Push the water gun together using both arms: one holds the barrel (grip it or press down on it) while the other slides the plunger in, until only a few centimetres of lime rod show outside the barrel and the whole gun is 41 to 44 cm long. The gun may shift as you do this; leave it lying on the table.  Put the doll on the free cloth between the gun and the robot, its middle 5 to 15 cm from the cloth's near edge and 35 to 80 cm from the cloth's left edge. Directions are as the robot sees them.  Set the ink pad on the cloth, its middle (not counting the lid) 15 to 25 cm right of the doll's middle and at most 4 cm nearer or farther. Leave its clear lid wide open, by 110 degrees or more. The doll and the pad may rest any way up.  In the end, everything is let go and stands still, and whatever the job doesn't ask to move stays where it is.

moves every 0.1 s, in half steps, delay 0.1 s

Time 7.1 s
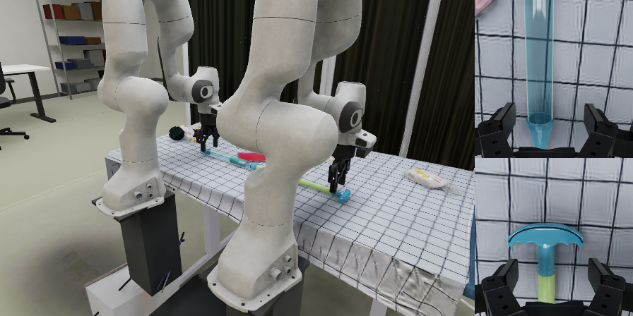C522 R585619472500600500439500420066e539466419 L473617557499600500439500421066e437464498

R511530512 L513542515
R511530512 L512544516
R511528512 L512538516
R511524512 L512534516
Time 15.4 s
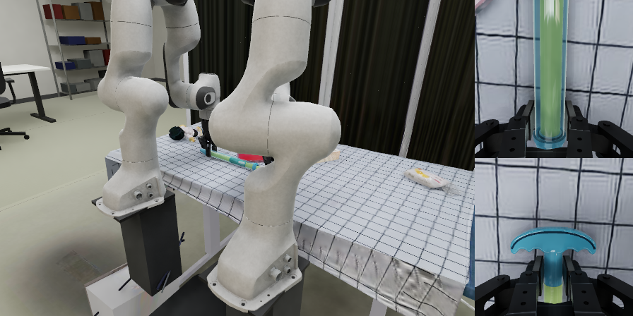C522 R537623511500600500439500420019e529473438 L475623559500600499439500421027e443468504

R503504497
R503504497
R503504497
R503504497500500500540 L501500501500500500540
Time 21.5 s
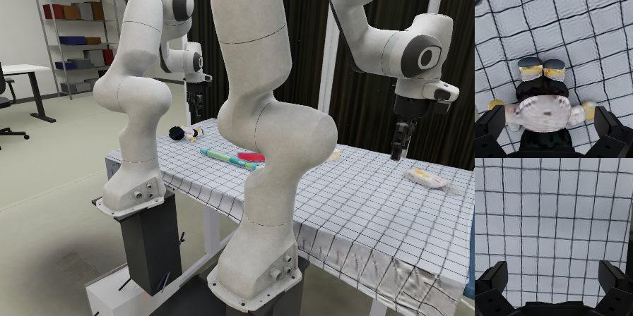C522 R612576440500600505439504421085e519462383 L449597628498600500553501415085e441477524

R583488431489494499500 L497502521499494496500
R574492439487494501500 L498500515
R570494443487494501500 L498498515
R562496449487494501500 L498498515
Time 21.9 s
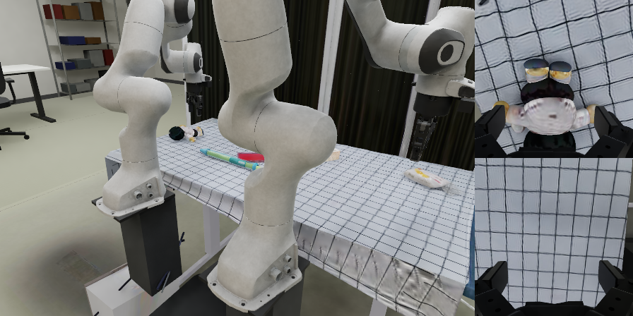C522 R620573432500600506439505421085e521462383 L449598629498600500555500417085e441478525

R558498453487494501500 L496498514
R553498457487494501500 L497500511
R546498461489494502500 L498502504
R541500465489494502500
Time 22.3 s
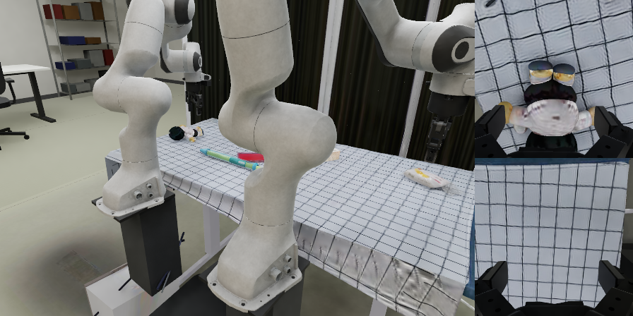C522 R625572428501600505439504421085e523462385 L449597631500600500557500418085e441479526

R537500469490494501500
R537500472490494501500
R534500472491494502500
R534500472491494502500
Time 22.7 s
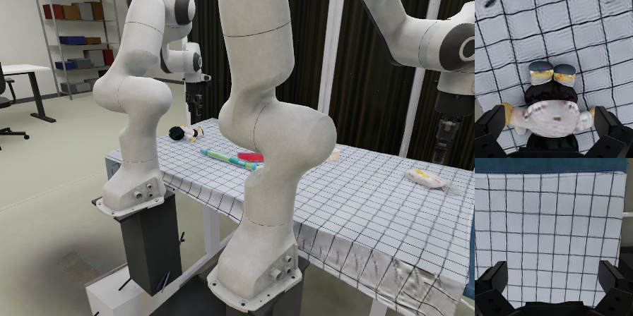C522 R628571425501600504440504420085e524462386 L449598631500600499556499417085e441479527

R531502475491494502500
R528504480491496502500
R523506484491496502500
R521506487491496502500
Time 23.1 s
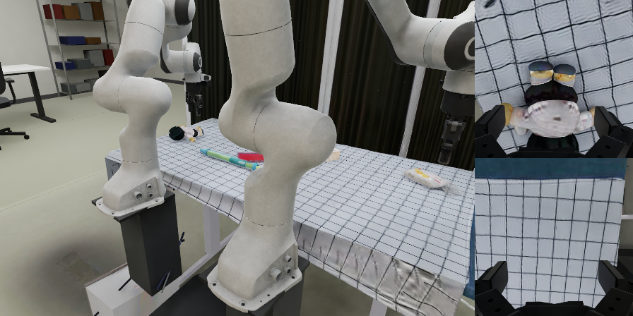C522 R630571423501600504440504420085e525462386 L449598631500600499556499417085e441479527

R519504488491496502500
R519504488491496502500
R519504488491496502500
R515504489493496501500
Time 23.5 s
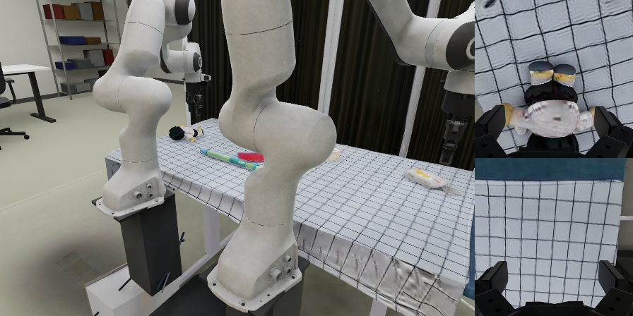C522 R631571423500600503440502420085e526462387 L449598631500600499556499417085e441479527

R509504492
R503502494
R497498497
R496496498
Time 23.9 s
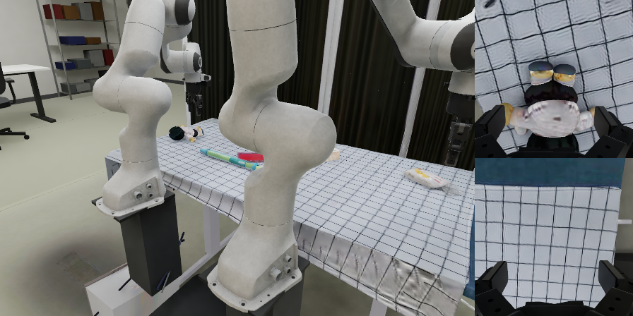C522 R633572422500600500442500419085e528462390 L449598631500600499556499417085e441479527

R494494500
R494494500
R494494503
R494494503
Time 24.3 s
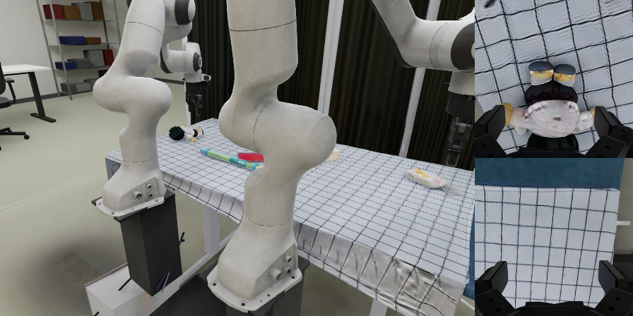C522 R633572422500600499442499419085e528462390 L449598631500600499556499417085e441479527

R494494503
R494496503
R494498503
R496500501
R496504501
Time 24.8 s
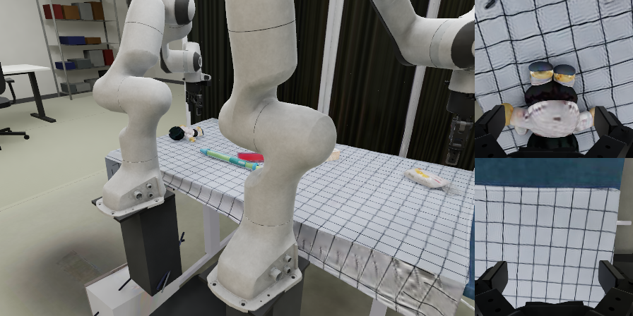C522 R633571422500600500442500419085e528462389 L449598631500600500556500417085e441479526

R496504501
R497504500
hold
hold
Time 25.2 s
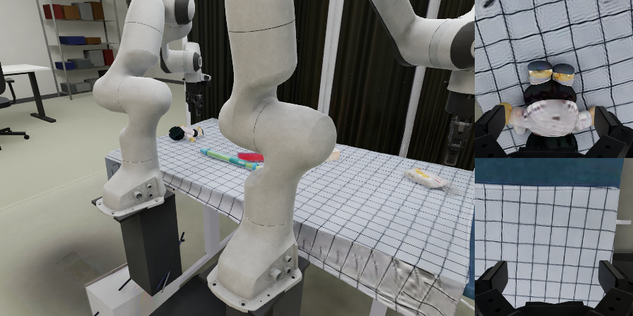C522 R632571422500600500442500419085e527462389 L449598631500600499556499417085e441479526

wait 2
L510530505
L518558508
L521568511
L516590518
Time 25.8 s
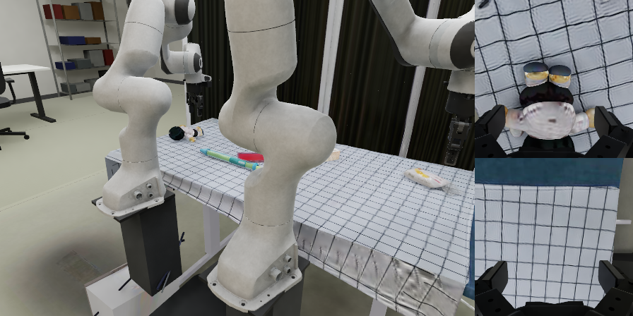C522 R632571422500600500442500419085e527462389 L450600630501600499556499417085e441480527

L510598520
L506596522
L502574523
L500562524
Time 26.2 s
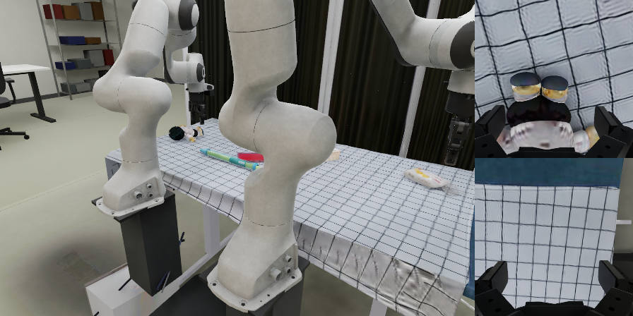C522 R632571422500600500442500419085e527462389 L453611629501600498556498417085e444484531

L499550525
L497546527
L497544527
L497544527
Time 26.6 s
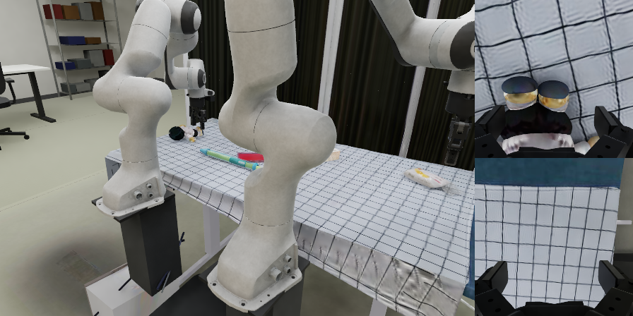C522 R632571422500600500442500419085e527462389 L453616629500600498557499418085e445486533

L497542527
L499540528
L499540528
L499540528
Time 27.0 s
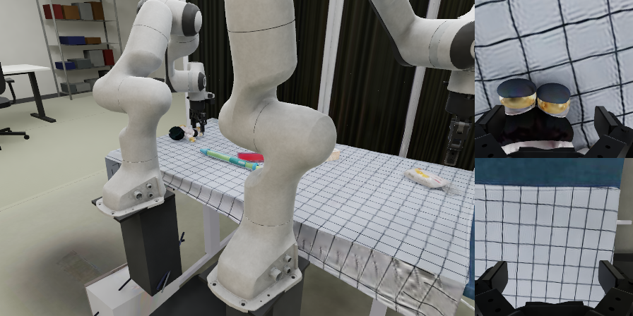C522 R632571422500600500442500419085e527462389 L453620629500600499557499418085e446488535

L499534528
L497530527
L499524525
L499522525
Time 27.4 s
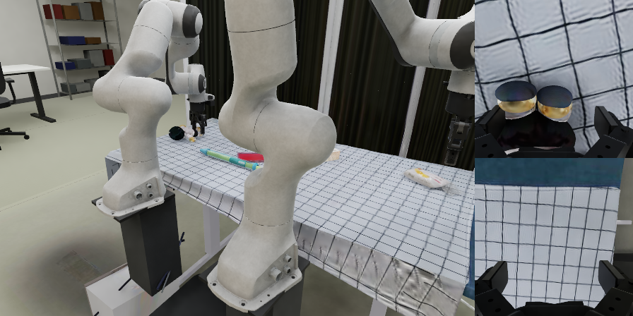C522 R632571422500600500442500419085e527462389 L453622629500600499557499418085e446489536

L499520525
L499520525
L497520524
L499516517
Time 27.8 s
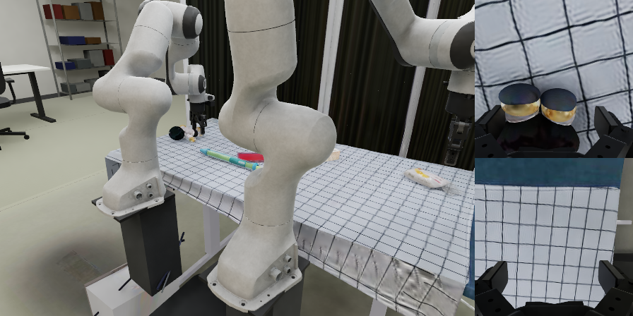C522 R632571422500600500442500419085e527462389 L453623630500600499556499417085e446490536

L501510510
L501502504
L501494499
L500492497
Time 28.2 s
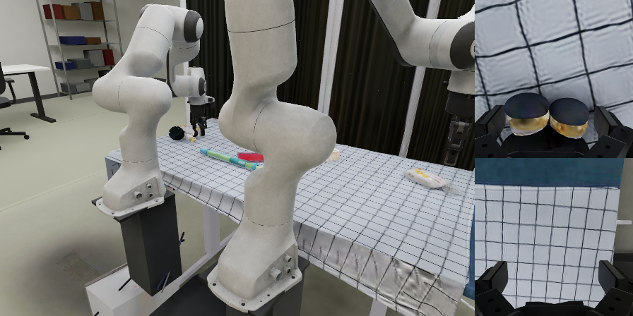C522 R632571422500600500442500419085e527462389 L452625633500600499556499417085e446493539

L499492496
L499492493
L499492493
L499492493
L499492493
L499494493
L499496493
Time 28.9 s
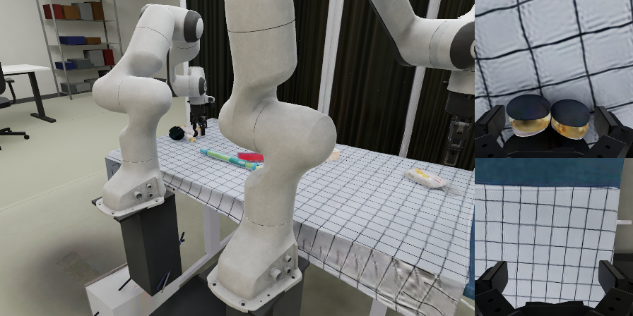C522 R632571422500600500442500419085e527462389 L453625633500600500556500417085e446493539

L498498491
L498498491
L499500493
L499500496
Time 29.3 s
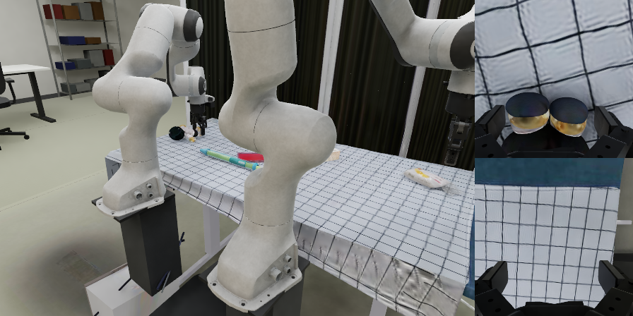C522 R632571422500600500442500419085e527462389 L453624632500600500556500417085e446492538

hold
hold
hold
hold
L501500501500500500460
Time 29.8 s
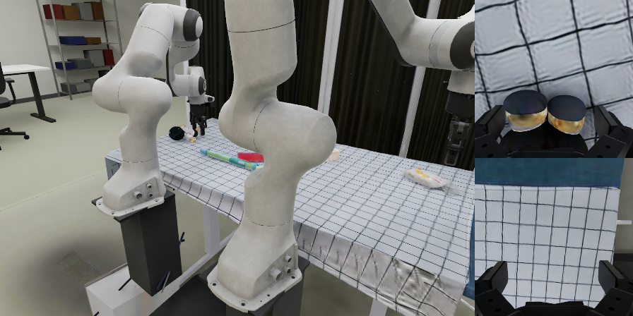C522 R632571422500600500442500419085e527462389 L452624632500600499556499417085e446492538

L500500503500500500460
L500500503500500500460
L501500501500500500460
L500502500500500500460
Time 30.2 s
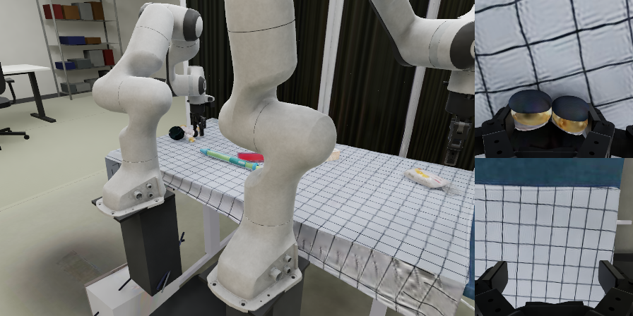C522 R632571422500600500442500419085e527462389 L452624632500600500556499417062e446492538

L500502500500500500460
L500502500500500500460
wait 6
L500460500
L500416500
L508386476
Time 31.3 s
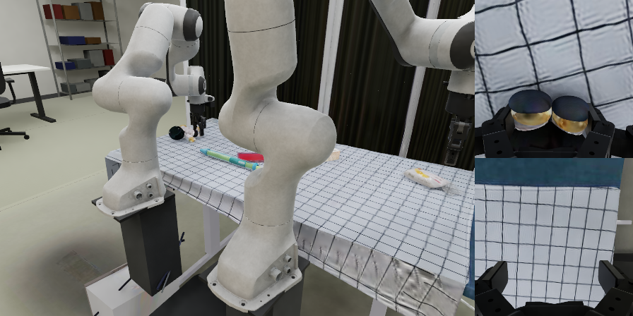C522 R632571422500600500442500419085e527462389 L452623632500600500556500417062e446491537

L515366451
L513396448
L505434452
L493472466498498507490
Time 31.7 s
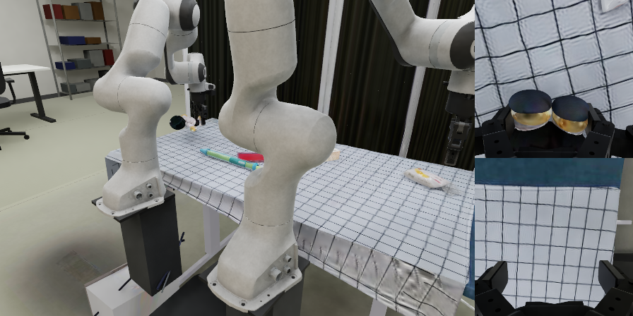C522 R632571422500600500442500419085e527462389 L456608630503600501556498417062e444483530

L485496481498498510490
L483504491498498510490
L486500496498498510490
L490496501501498507490
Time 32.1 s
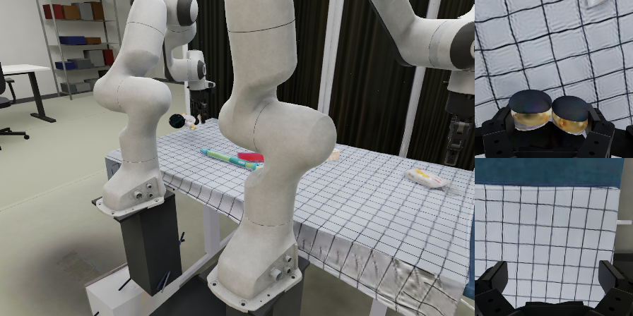C522 R632571422500600500442500419085e527462389 L455606626503600500556498417062e443480527

L496496501
L499496501
L501496501
L501496501
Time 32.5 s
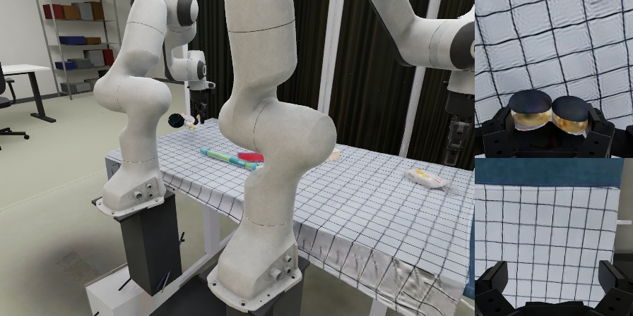C522 R632571422500600500442500419085e527462389 L454606626500600500557500418062e444480527

L500496503
L499496501
hold
hold
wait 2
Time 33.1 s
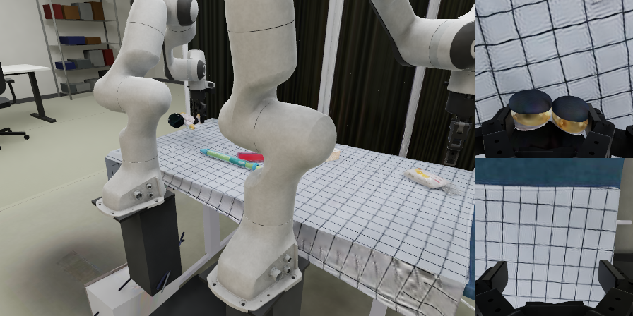C522 R632571422500600500442500419085e527462389 L454606626500600500557500418062e444480526

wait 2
L513502472500504500490
L526502445500508500490
L538500420500510500490
L535498428501508499490
L535496423501508499490
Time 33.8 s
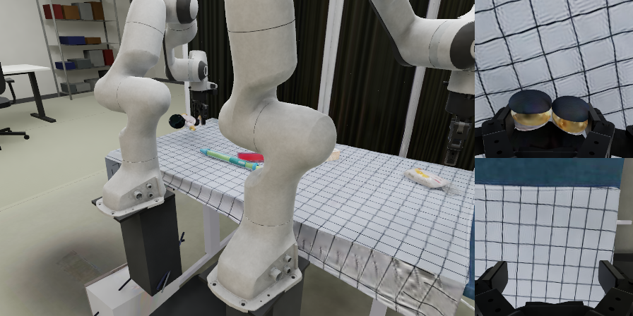C522 R632571422500600500442500419085e527462389 L457606621499600499554500416062e444478524

L535494420501510499490
L537496413501510499490
L529496431503508497490
L532496428503508497490
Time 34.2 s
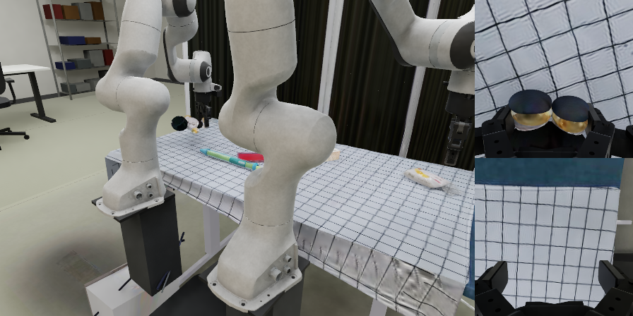C522 R632571422500600500442500419085e527462389 L463606609499600498549499413062e443474518

L532496425503508497490
L537496416503508497490
L530496432503506497490
L532496428503508497490
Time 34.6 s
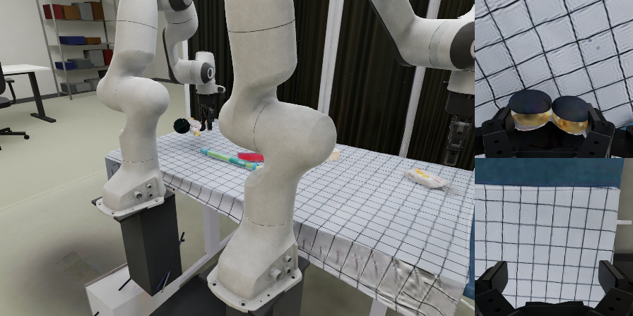C522 R632571422500600500442500419085e527462389 L468606599499600498545499411062e442470512

L532494425504508499490
L536494417503510500490
L529494434504506499490
L533494430503506497490
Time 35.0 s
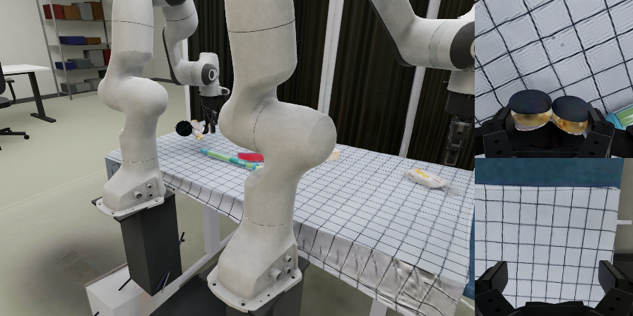C522 R632571422500600500442500419085e527462389 L472606588499600498541499409062e441468506

L532494428503508497490
L537494418503510497490
L529494436503506497490
L530494432503506497490
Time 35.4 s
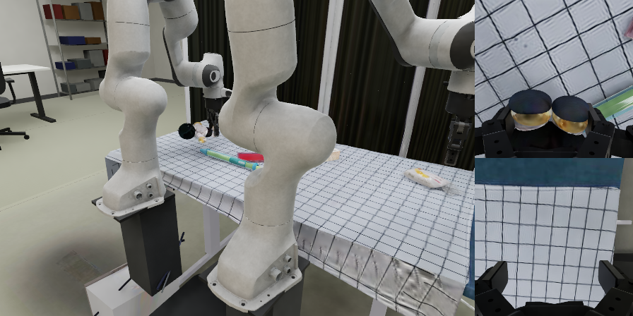C522 R632571422500600500442500419085e527462389 L477606577499600498536499407062e439466501

L532494431503508497490
L537494421503510497490
L532494437503508497490
L532494434503506497490
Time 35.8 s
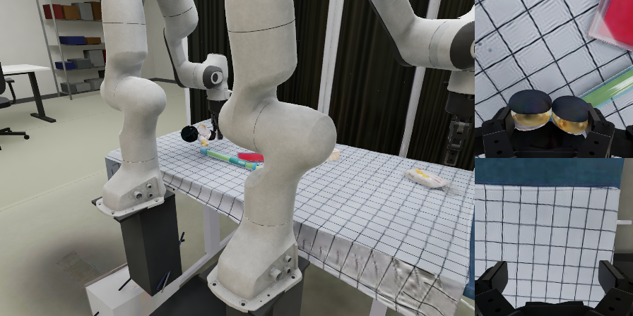C522 R632571422500600500442500419085e527462389 L482606567499600498532498405062e437464496

L532492431503508497490
L537494421503508497490
L530494438504506496490
L532494434504506496490
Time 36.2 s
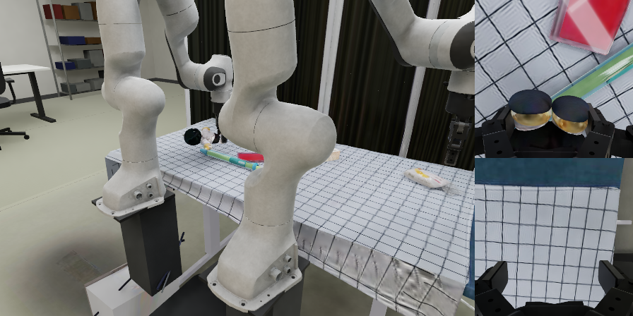C522 R632571422500600500442500419085e527462389 L487606556499600498528498404062e436463492

L532492431503508497490
L535492423503510497490
L530492441503508497490
L532492437503506497490
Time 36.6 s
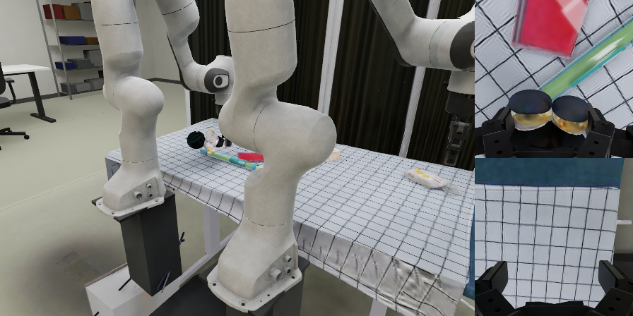C522 R632571422500600500442500419085e527462389 L492606545499600498523498403062e434462488

L533494432503506497490
L538494423503508497490
L533494438503506497490
L535494434504506496490
